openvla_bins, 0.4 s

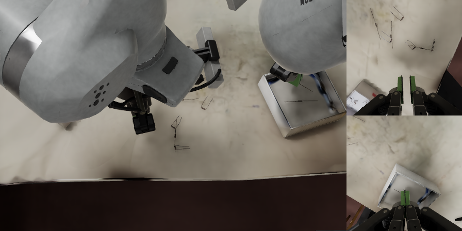R 190 -63 704, 6 47 88, 64 -69 32, 1. L -51 -7 687, 1 38 92, 22 90 -38, 14. Camera 689, -2 -38 -93

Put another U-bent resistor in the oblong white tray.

136 130 136 122 136 138 0 155 148 125 128 132 138 44
